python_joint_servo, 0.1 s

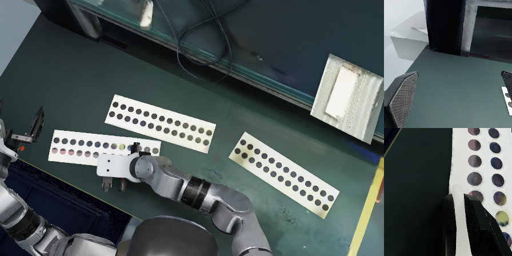R joints -61 11 67 23 17 43 23, 182 209 14, 0 69 -72, 98 15 15, 9. L joints -3 34 68 -21 -10 55 -59, 238 392 182, 96 5 -26, 6 -100 1, 82. Camera 101 -6 959, 22 5 -97, 24 -97 0
right.servo_j([-1.066, 0.184, 1.166, 0.397, 0.301, 0.751, 0.408])
right.gripper.move(0.009)
left.servo_j([-0.050, 0.602, 1.180, -0.365, -0.177, 0.964, -1.037])
left.gripper.move(0.082)

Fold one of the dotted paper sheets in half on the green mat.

right.servo_j([-1.093, 0.164, 1.124, 0.300, 0.327, 0.811, 0.417])
right.gripper.move(0.000)
